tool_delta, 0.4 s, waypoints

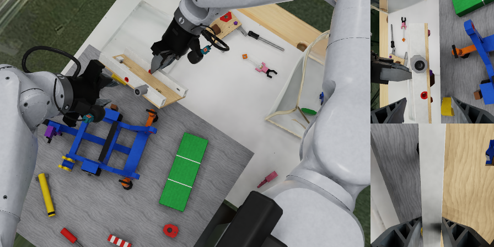R -71 1011 374, -54 72 -45, -56 -70 -45, 15. L -158 886 281, 48 82 31, -48 54 -69, 41. Camera 1240, 0 97 23, 100 0 0

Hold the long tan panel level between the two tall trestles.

R510554505481505505485 L489495492503500493498
